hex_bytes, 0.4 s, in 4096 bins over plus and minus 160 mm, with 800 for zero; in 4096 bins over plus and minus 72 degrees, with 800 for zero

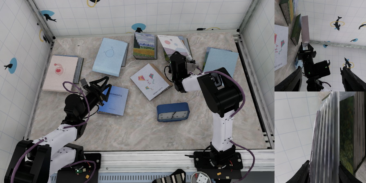R 157 853 680, 7 33 94, -16 93 -32, 33. L -170 754 467, 60 2 80, -8 -99 9, 52. Camera 943, -5 87 49, 100 5 0

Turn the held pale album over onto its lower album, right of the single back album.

8949A98456D08687C47F58008008008008008006D5
